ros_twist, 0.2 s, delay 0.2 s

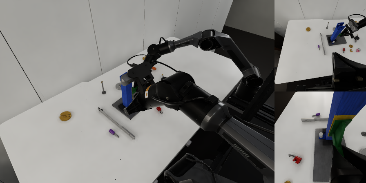R 419 56 85, -3 70 -71, 100 4 -1, 14. L 222 257 292, 65 -9 -76, -11 -99 3, 0. Camera -30 517 686, 50 -52 -69, -72 -69 0

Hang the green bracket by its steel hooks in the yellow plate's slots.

right_twist: {linear: {x: 0.000, y: 0.000, z: 0.000}, angular: {x: 0.00, y: 0.00, z: 0.00}}
right_gripper: {position: 0.007}
left_twist: {linear: {x: 0.000, y: 0.000, z: 0.000}, angular: {x: 0.00, y: 0.00, z: 0.00}}
left_gripper: {position: 0.000}
